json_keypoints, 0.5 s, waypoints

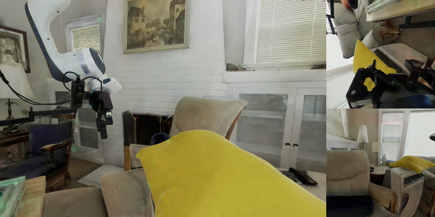R 331 118 356, -2 -71 -70, -5 70 -71, 88. Camera 205 -437 514, 53 84 -14, 85 -53 1
{"arm": {"points": [332.6, 203.8, 439.8, 333.2, 80.2, 394.5, 328.2, 155.7, 317.4]}}

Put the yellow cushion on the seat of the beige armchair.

{"arm": {"points": [352.2, 246.9, 343.3, 387.8, 122.1, 364.9, 410.8, 158.2, 265.8]}}
